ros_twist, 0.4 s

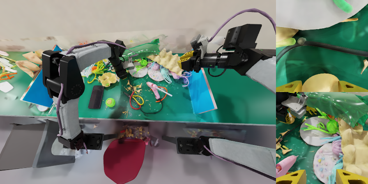R 380 -196 225, 47 74 -48, 84 -55 -1, 29. L 430 129 24, 4 -14 -99, -89 -46 2, 33. Camera 57 -3 550, 42 3 -91, 4 -100 -2

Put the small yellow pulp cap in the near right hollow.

right_twist: {linear: {x: 0.000, y: 0.000, z: 0.000}, angular: {x: 0.00, y: 0.00, z: 0.00}}
right_gripper: {position: 0.029}
left_twist: {linear: {x: -0.002, y: -0.005, z: 0.000}, angular: {x: 0.00, y: 0.01, z: -0.02}}
left_gripper: {position: 0.029}
